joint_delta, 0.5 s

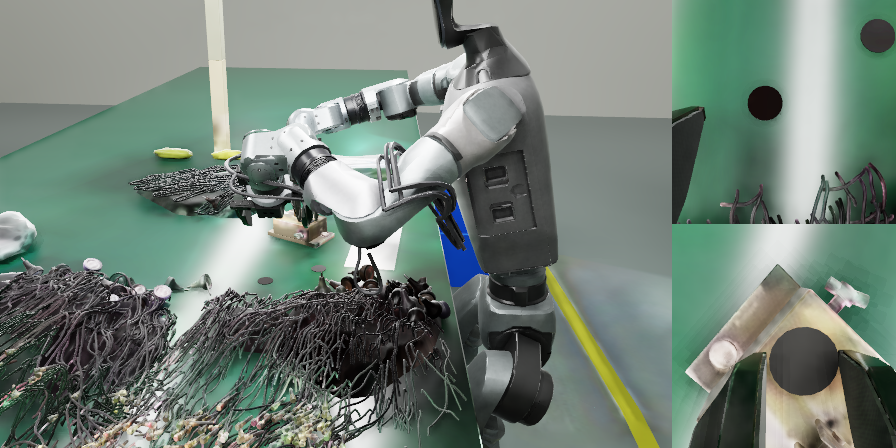R joints -72 -49 61 35 9 -15 78, 301 -140 52, -13 36 -92, 92 39 2, 25. L joints -60 50 -32 -10 -12 55 -71, 295 62 117, 7 -61 -79, -99 -12 0, 82. Camera 32 901 468, 19 -91 -37, -98 -20 0

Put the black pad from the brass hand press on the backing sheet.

R618265444196616726414494
